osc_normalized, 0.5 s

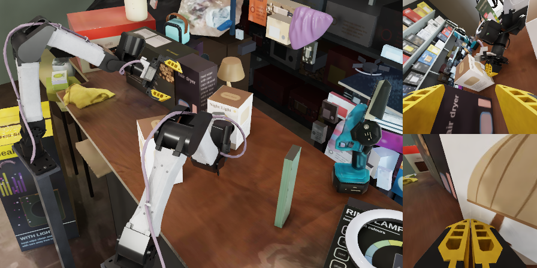R 502 0 46, 55 79 -27, 81 -59 -5, 0. L 435 121 215, 46 -85 -25, -66 -14 -74, 85. Camera -256 -856 884, 52 62 -59, 77 -64 0

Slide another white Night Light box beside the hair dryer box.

[0.031, 0.004, -0.003, 0.001, -0.020, 0.006, 1.00, 0.000, 0.000, 0.000, 0.000, 0.000, 0.000, -0.81]
